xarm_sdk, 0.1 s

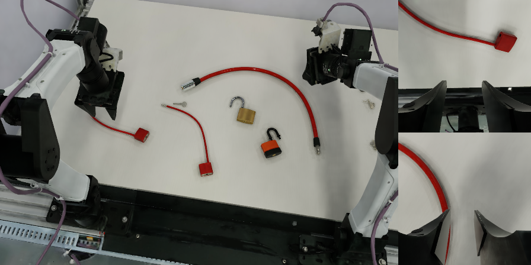R 495 -217 71, 65 41 -64, 53 -85 0, 31. L 239 317 118, 17 -1 -98, 0 -100 1, 48. Camera -197 6 867, 48 7 -87, 16 -99 1
right.set_servo_cartesian([494.9, -216.6, 71.1, -179.9, -50.1, 31.9])
right.set_gripper_position(293)
left.set_servo_cartesian([239.1, 317.1, 117.8, 179.4, -10.0, 0.1])
left.set_gripper_position(450)

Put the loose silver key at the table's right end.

right.set_servo_cartesian([449.6, -111.6, 82.1, -179.1, -48.8, 55.9])
right.set_gripper_position(303)
left.set_servo_cartesian([237.2, 316.2, 112.0, 179.3, -8.5, 0.1])
left.set_gripper_position(462)
